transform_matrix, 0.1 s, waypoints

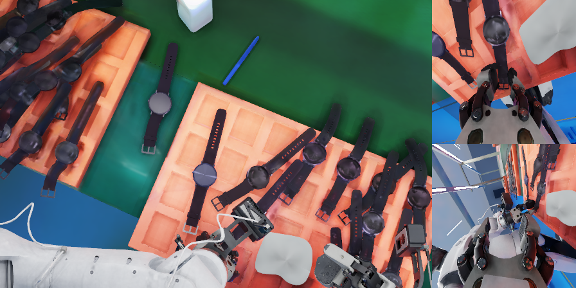R 315 -169 182, 24 96 -15, -22 -10 -97, 65. L 263 -19 41, 33 -11 -94, -44 -90 -5, 19. Camera 237 -11 1181, 17 8 -98, 40 -91 0
right matrix: 0.945 -0.218 0.245 0.315 -0.270 -0.097 0.958 -0.169 -0.185 -0.971 -0.150 0.182; gripper: 0.065
left matrix: 0.836 -0.440 0.329 0.263 -0.430 -0.897 -0.107 -0.019 0.342 -0.051 -0.938 0.041; gripper: 0.019

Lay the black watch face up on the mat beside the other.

right matrix: 0.945 -0.217 0.245 0.316 -0.272 -0.101 0.957 -0.169 -0.183 -0.971 -0.154 0.182; gripper: 0.066
left matrix: 0.836 -0.440 0.328 0.264 -0.429 -0.897 -0.108 -0.018 0.342 -0.050 -0.938 0.041; gripper: 0.004
